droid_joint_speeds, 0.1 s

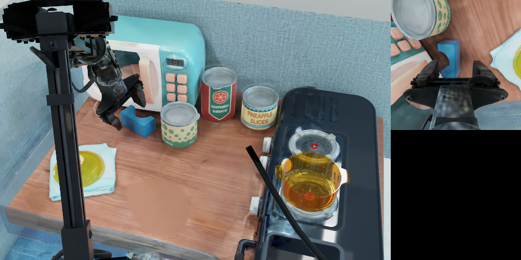R joints 24 31 3 -15 42 -32, 392 142 52, 27 -10 -96, -88 38 -28, 55. Camera -206 -194 626, 70 24 -68, 32 -95 0

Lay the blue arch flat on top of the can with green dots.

[0.03, 0.16, -0.09, -0.03, -0.06, 0.07, 0.00]
